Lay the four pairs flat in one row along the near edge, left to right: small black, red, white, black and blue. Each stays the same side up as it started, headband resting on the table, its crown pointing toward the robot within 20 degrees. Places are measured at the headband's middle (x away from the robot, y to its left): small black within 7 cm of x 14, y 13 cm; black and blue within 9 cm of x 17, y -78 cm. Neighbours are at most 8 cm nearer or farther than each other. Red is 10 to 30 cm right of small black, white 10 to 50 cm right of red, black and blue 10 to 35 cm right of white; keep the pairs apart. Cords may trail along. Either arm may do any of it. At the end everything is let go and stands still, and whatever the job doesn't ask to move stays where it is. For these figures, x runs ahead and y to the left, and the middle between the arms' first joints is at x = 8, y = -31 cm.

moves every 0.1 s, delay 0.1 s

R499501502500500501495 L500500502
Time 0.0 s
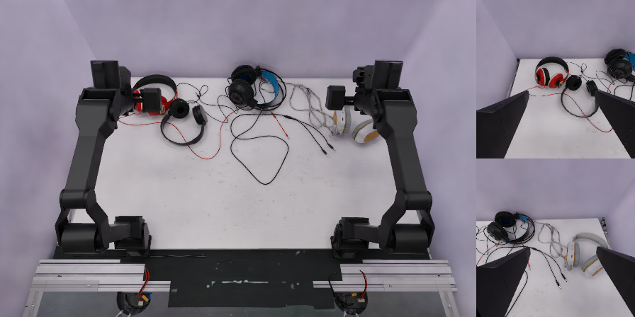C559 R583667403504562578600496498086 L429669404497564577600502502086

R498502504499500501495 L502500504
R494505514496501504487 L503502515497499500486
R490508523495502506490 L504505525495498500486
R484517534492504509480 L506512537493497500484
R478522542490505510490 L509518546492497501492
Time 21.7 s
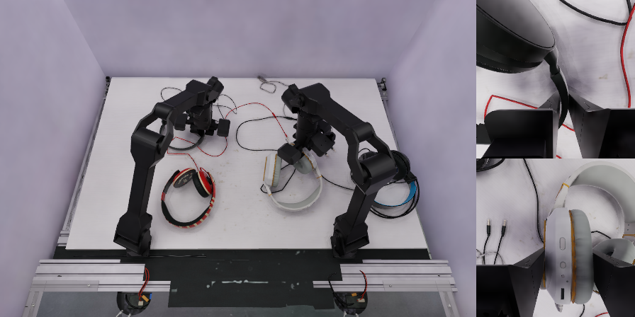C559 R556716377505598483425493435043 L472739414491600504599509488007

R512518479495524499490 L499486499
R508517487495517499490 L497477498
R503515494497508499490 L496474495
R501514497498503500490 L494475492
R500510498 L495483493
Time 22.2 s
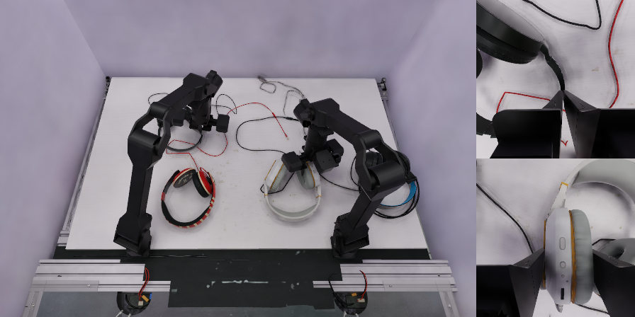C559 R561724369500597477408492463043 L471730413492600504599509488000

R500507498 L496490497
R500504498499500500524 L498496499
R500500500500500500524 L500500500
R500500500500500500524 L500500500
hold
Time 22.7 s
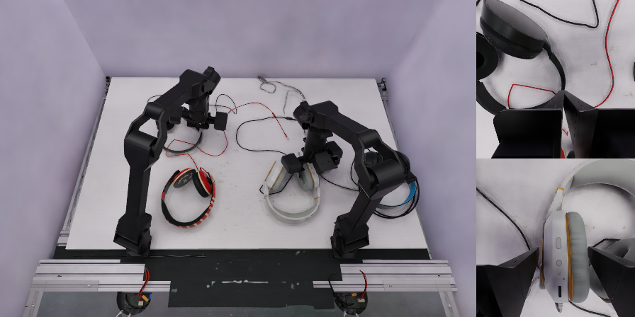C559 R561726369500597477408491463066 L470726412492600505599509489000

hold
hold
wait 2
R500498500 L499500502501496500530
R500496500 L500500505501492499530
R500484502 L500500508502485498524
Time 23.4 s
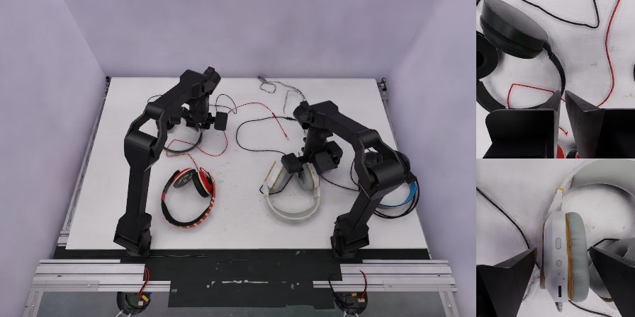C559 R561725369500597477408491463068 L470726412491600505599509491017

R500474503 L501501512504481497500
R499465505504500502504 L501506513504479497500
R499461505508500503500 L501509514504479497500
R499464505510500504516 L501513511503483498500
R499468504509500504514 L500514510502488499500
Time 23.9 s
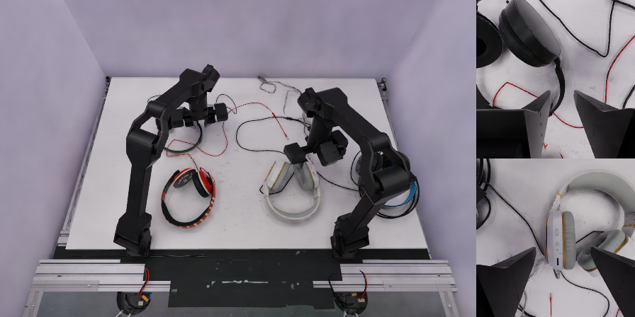C559 R560711371498599483408491462075 L470728418493599508597505524030

R499480503505500502507 L499516505500494500500
R500489501 L500516503
R500496500 L500515502
L499514502
L499512501
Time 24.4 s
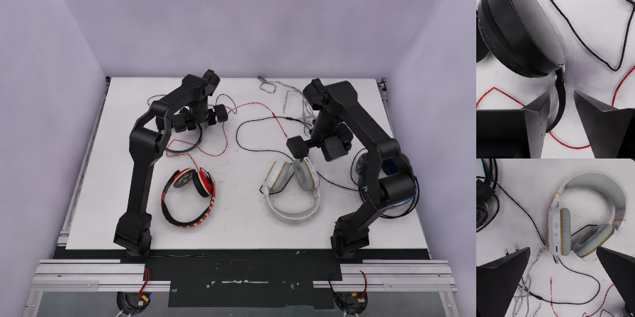C559 R560703372495599489408491462086 L470736420492599508595505532030

L500509501
L500506501
L500504500
L500502500500500500470
L500501500500500500470
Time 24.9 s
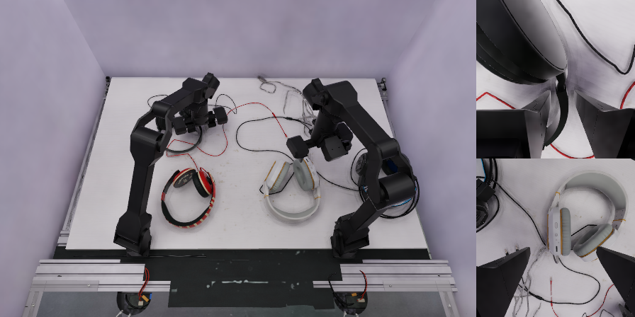C559 R560703372495599489408491462086 L469739420492599508595505532023

L500500500500500500484
L500500500500500500492
L501501500500500500492
L501499500500500500492
L500499500
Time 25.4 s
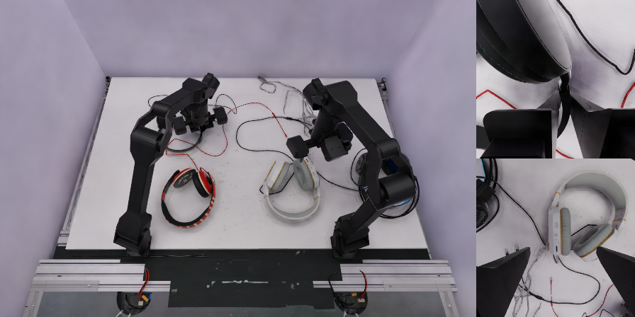C559 R560703372495599489408491462086 L469739420492599508595505532008

hold
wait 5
L500499499
L500497499501500499492
L500493500
L499491500
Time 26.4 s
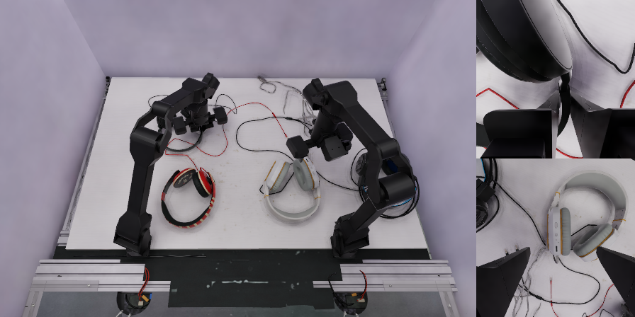C559 R560703372495599489408491462086 L469739420493599509595504532008

L500491500
L500492500
L500496500
hold
hold
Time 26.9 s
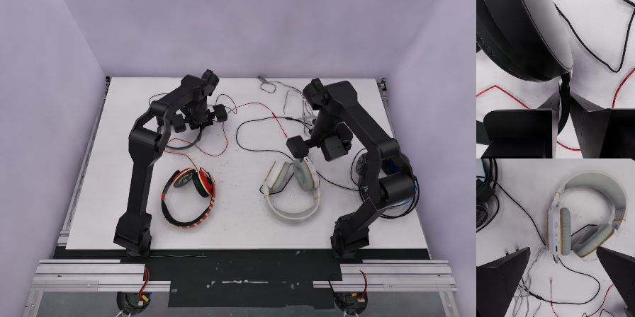C559 R560703372495599489408491462086 L469736420493599509595504532008

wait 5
L499498500
L500495500499500501493
L499488500
L499482499
L496480497
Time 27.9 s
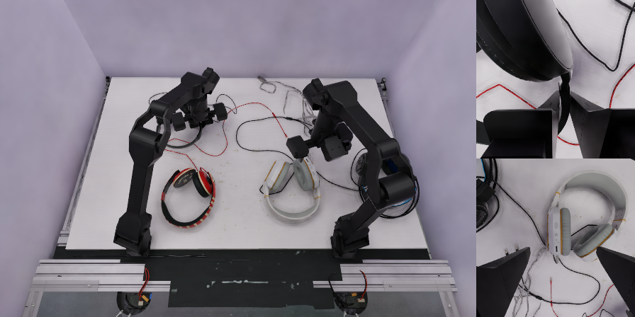C559 R560703372495599489408491462086 L469733420492599508595505532008

L494479496
L496485497
L497491498
L499497500
hold
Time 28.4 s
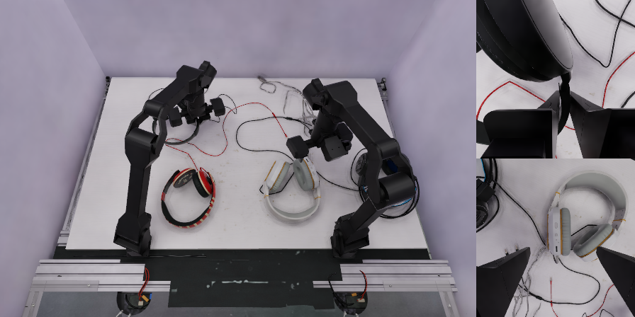C559 R560703372495599489408491462086 L468725419492599508594505532008

hold
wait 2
L498500497
L496501494500501499493
L488501481501503499493
L479501471501504499493
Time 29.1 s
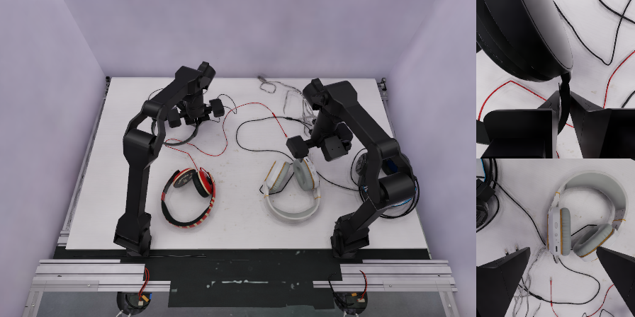C559 R560703372495599489408491462086 L466725416493599509595504531008

L471502458500505500493
L466501451500505500493
L464501447500505500493
L464502447500505500493
L464502448500505500493
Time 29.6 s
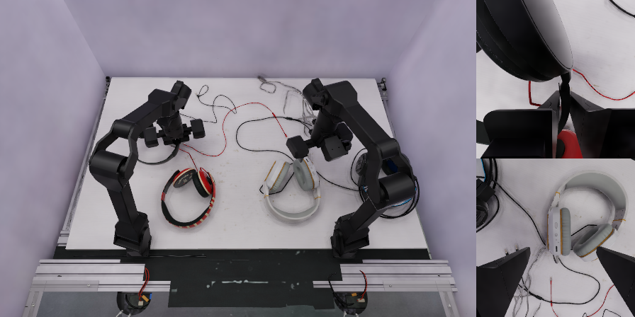C559 R560703372495599489408491462086 L451725395495599510597503523008

L464503447500506500493
L464506447500506500493
L464509447500505500493
L464513448500505500493
L464515449500505500493
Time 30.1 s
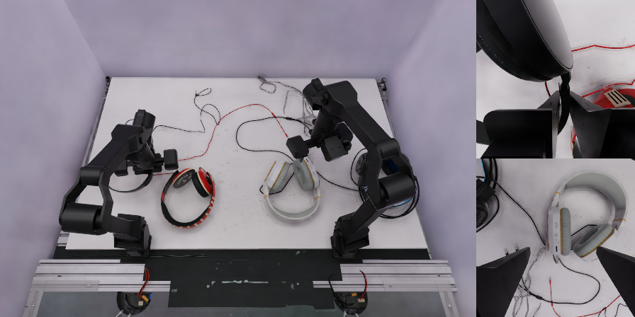C559 R560703372495599489408491462086 L432727369497599511599502514008

L472516459500506500493
L479517467500506500493
L489516482500504500493
L494515491500502500493
L499513498
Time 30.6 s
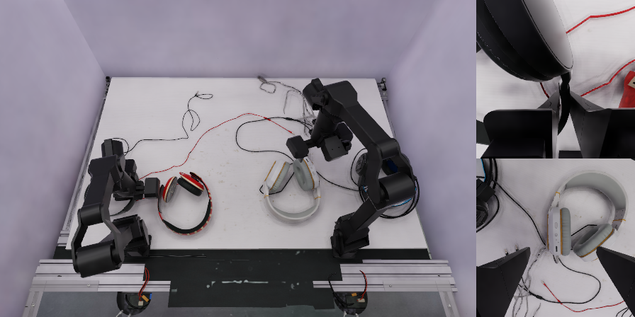C559 R560703372495599489408491462086 L421735353498599512600501506008

L500512499
L501508500
L500506500
L500502501500500500517
L500502499500500500517
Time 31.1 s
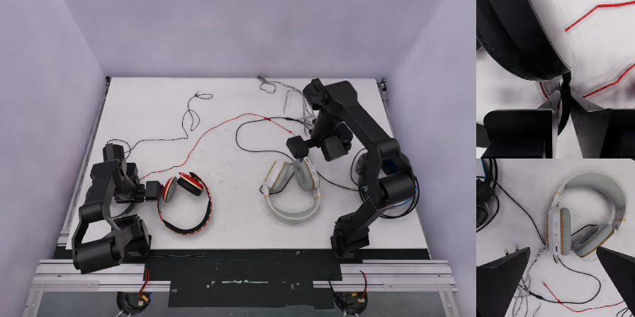C559 R560703372495599489408491462086 L421739352498599512600501505008

L500501500500500500515
hold
hold
hold
hold
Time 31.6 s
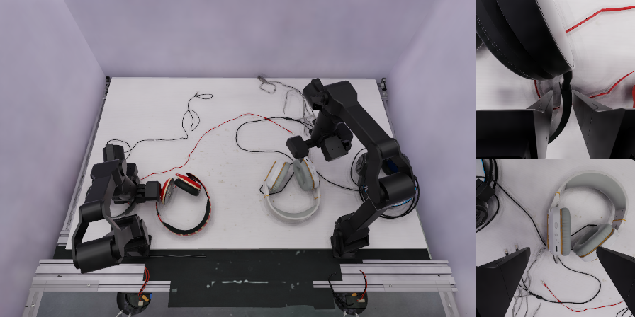C559 R560703372495599489408491462086 L421739352498599512600501505023

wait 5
L500497500
L500494499
L500482498
L500472498
L501460500501500500500
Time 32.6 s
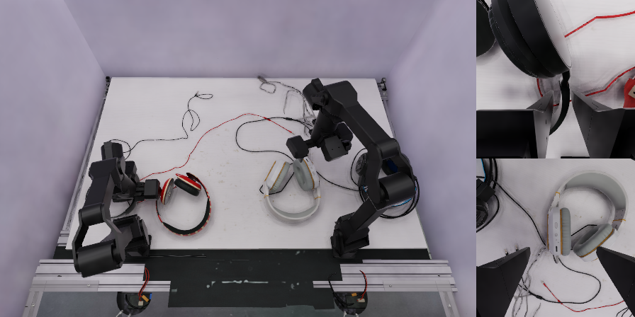C559 R560703372495599489408491462086 L421734352498599512600501505023

L502455499502500500500
L511451507505500500500
L519452511506499499500
L536464516504497496500
L548477518501496493500
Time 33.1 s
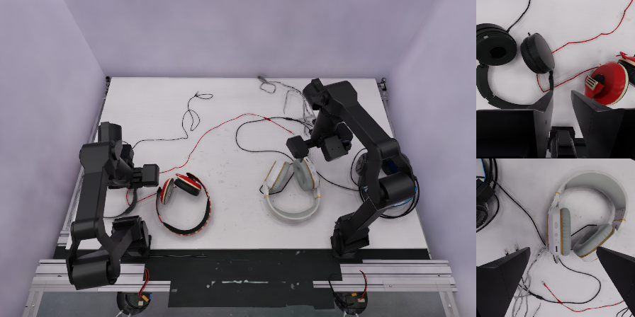C559 R560703372495599489408491462086 L427712355499598518600500506023

L559491512496497493505
L562497506493497494505
L563504496491496497513
L562506490491496499510
L558509482492496501511
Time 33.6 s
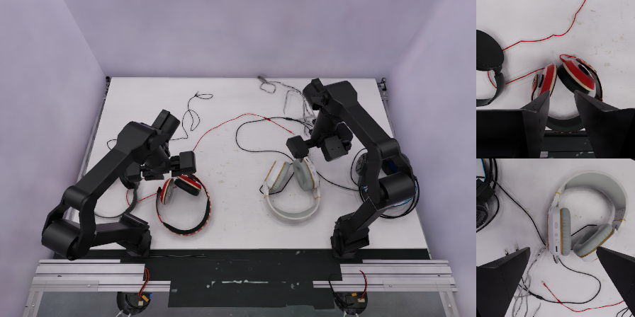C559 R560703372495599489408491462086 L455709357505600508599494513035

L553510477493496502505
L541509477494498502505
L530507481496497502500
L517504489
L509502493
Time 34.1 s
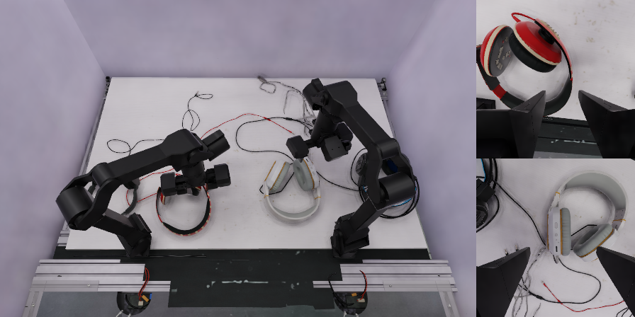C559 R560703372495599489408491462086 L475714347500600499598500519042

L502500498
hold
hold
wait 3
L501503500
L502507500
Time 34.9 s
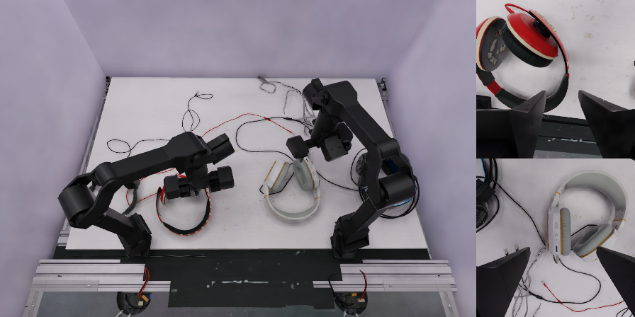C559 R560703372495599489408491462086 L477714346500600498598500519042

L504514501499500501500
L506519502
L507523502
L507524503500499501500
L505523502
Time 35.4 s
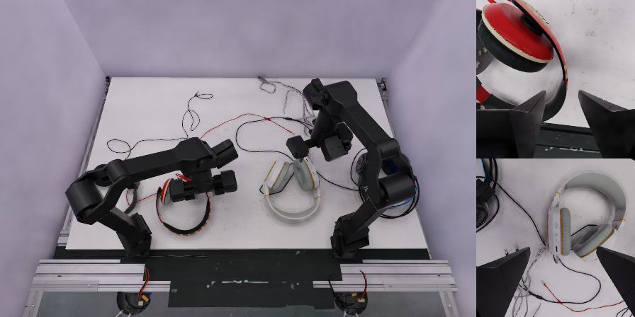C559 R560703372495599489408491462086 L479722347499600498598501519042

L502522501
L500519500
L500516500
L500510500
L500506500
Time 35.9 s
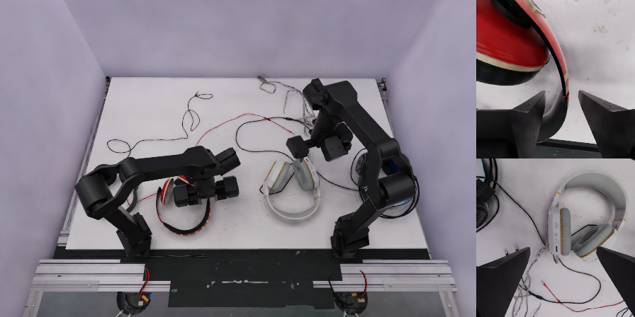C559 R560703372495599489408491462086 L480732347499600498598502520042

L500502500500500500460
L500501499500500500460
L500500499500500500472
L499500500500500500488
L500500500500500500489
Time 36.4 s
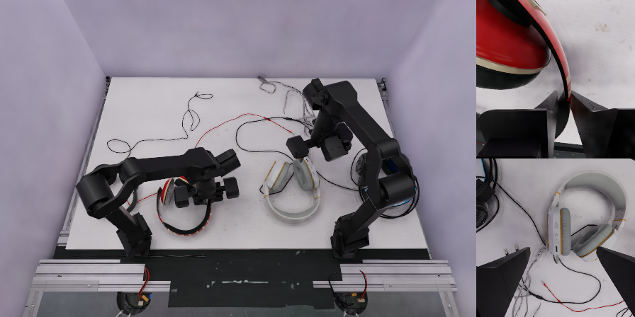C559 R560703372495599489408491462086 L480733347499600498598502520012

L500500500500500500489
L500499500
L500498500
L500494501
L500491501
L499490502
L499489502
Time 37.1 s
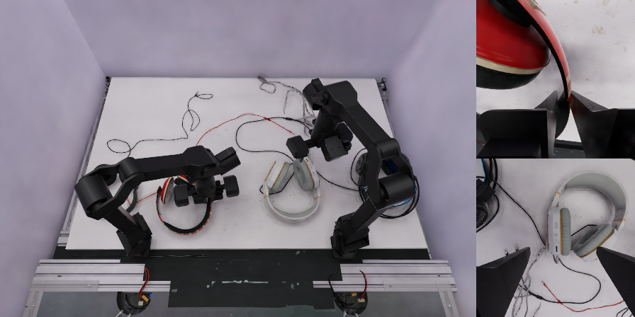C559 R560703372495599489408491462086 L480730347499600498598501520012

L499492502
L499496501
hold
hold
hold
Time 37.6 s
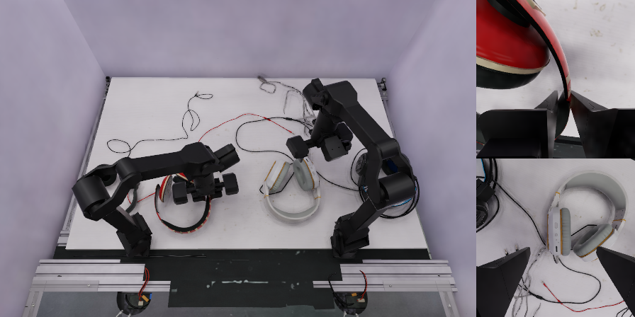C559 R560703372495599489408491462086 L480728348499600498598502520012

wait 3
L500500500500502500490
L500500500
L502500499500506499490
L503500498500510499490
L503500498500512500490
L502500498500512500490
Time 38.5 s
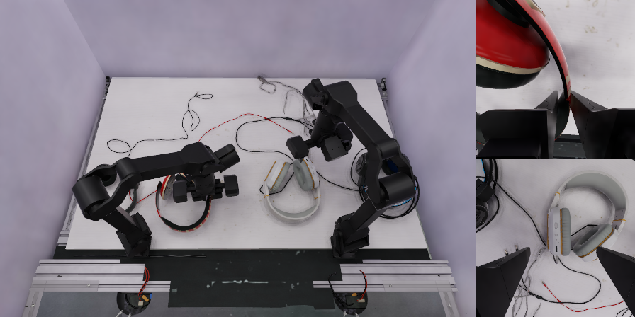C559 R560703372495599489408491462086 L480728347500600498599501511012

L501501499500512500490
L501501499500513500490
L502503498500513500490
L501504498500512500490
L500506497500512500490
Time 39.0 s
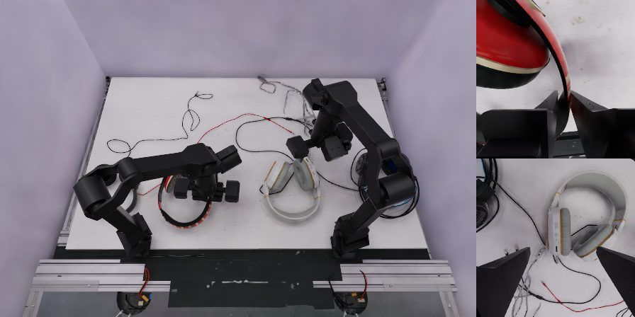C559 R560703372495599489408491462086 L481728346500600498600500490012

L500507497500512500490
L499507496500511500490
L498507496500510501490
L498506497500507501490
L499506498500503500490
